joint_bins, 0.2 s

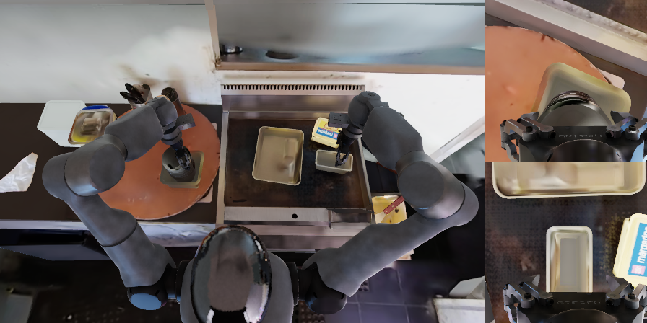R joints -98 -59 40 89 61 -15 -64, 470 -364 201, 0 1 -100, 98 -17 0, 94. L joints 98 75 -36 -97 -93 26 52, 451 224 182, -3 -7 -100, -93 -37 5, 102. Camera -24 -28 1182, 43 3 -90, 2 -100 -2

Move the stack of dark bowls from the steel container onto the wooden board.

128 128 128 128 128 128 128 234 128 128 128 128 128 128 128 222
